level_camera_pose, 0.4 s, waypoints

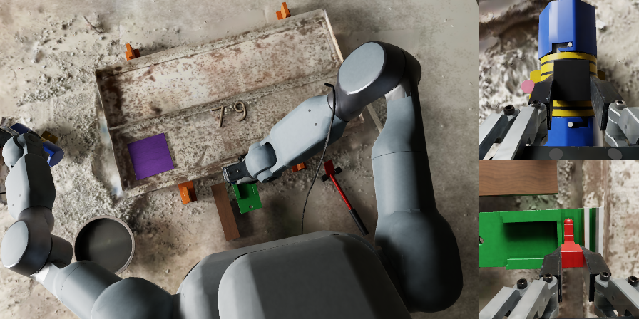R 8 1195 156, -18 98 5, -28 -10 95, 18. L -719 1230 263, -47 84 27, 51 0 86, 30. Camera 1331, 0 99 16, 100 0 0
R502799289482598505472490595018 L320808316453584527551500586030

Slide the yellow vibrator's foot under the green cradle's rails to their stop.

R503799289482598505472490595000 L320808316453584527551500586000
